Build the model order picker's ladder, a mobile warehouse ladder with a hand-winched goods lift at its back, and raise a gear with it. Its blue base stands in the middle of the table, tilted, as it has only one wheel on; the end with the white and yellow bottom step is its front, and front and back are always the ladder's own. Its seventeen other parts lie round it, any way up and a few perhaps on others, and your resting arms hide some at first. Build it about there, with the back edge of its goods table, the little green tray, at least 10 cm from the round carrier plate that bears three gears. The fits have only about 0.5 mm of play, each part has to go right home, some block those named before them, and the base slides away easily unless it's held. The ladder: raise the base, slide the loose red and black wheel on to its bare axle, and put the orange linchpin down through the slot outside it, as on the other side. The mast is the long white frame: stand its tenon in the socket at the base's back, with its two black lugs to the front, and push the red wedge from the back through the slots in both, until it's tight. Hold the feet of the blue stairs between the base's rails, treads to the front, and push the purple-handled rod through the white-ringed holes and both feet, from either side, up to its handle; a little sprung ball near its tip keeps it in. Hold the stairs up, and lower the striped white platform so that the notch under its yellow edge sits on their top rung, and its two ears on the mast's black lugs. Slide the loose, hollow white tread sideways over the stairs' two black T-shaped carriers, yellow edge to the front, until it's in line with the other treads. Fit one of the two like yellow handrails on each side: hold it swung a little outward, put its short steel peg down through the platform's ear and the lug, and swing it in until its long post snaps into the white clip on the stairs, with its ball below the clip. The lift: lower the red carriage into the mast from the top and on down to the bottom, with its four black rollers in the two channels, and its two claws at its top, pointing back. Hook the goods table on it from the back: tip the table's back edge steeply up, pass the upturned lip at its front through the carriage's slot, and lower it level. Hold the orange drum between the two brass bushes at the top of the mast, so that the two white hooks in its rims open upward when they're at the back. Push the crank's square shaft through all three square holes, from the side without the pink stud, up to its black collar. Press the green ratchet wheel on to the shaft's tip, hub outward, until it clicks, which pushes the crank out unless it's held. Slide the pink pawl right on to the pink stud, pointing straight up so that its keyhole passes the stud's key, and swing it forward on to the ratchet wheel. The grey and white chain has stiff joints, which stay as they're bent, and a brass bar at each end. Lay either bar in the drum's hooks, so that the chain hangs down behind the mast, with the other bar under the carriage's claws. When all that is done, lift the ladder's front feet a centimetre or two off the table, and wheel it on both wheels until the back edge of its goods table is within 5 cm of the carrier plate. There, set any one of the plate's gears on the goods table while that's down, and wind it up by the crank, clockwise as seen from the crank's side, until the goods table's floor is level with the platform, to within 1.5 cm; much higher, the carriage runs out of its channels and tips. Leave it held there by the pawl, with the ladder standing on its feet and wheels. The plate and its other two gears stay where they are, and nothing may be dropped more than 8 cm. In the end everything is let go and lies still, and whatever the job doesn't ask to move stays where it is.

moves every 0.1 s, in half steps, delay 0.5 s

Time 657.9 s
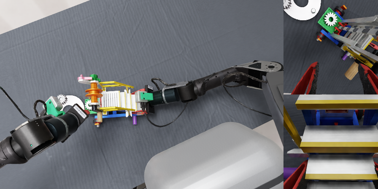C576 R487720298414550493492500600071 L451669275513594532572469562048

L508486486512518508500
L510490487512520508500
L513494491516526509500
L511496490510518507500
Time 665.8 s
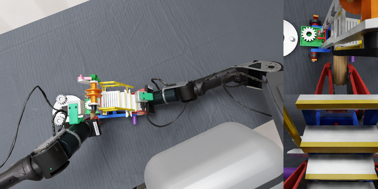C576 R487720298414550493492500600071 L457678277520584551596474507015

L480474500
L488482501
L493490501
L495490502
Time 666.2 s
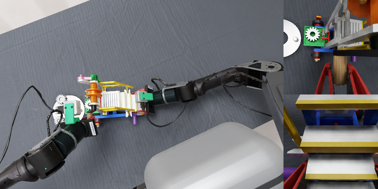C576 R487720298414550493492500600071 L454676277519584550596474507015

L495490502
L495492502
L497494503
L497496501
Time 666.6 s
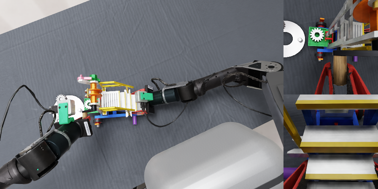C576 R487720298414550493492500600071 L452674277519584551596474507015

hold
hold
hold
hold
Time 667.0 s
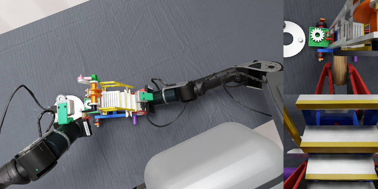C576 R487720298414550493492500600071 L452673277519584551596474507015

hold
L502500501
L503502499
L505506502
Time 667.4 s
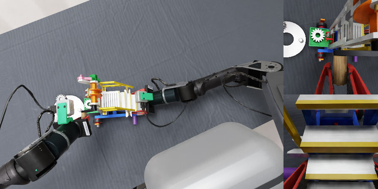C576 R487720298414550493492500600071 L452673277519584551596474507015

L507512503
L510514502
L511514501
L513514501
L513514501
